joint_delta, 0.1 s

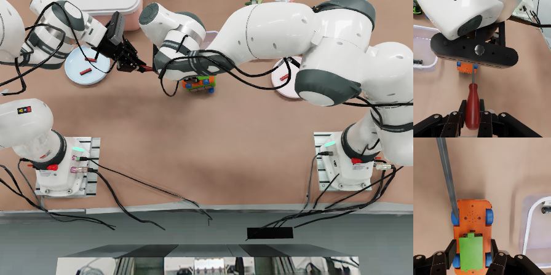R joints 81 39 -19 -90 3 111 -28, 289 23 92, 1 -32 -95, 100 0 1, 54. L joints 18 -17 -47 -157 -75 124 111, 282 214 166, -18 -65 -74, -97 -1 24, 24. Camera -242 -14 1030, 28 0 -96, -2 -100 -1

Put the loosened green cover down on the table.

R493490508475514529484501 L500500500500500500500477
